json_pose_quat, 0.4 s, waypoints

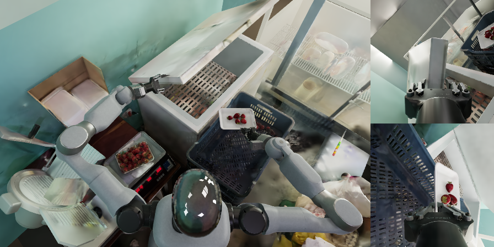R 517 -292 312, 70 34 -63, 66 2 75, 6. L 717 128 484, 61 -76 -24, -64 -29 -71, 53. Camera -130 39 1449, 51 0 -86, 3 -100 2
{"right": {"position": [0.517, -0.292, 0.312], "rotation": [0.176, 0.577, 0.694, 0.393], "gripper": 0.006}, "left": {"position": [0.717, 0.128, 0.484], "rotation": [0.023, 0.516, -0.597, 0.614], "gripper": 0.053}}

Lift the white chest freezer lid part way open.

{"right": {"position": [0.517, -0.292, 0.313], "gripper": 0.003}, "left": {"position": [0.751, 0.169, 0.539], "rotation": [0.037, 0.533, -0.559, 0.634], "gripper": 0.041}}
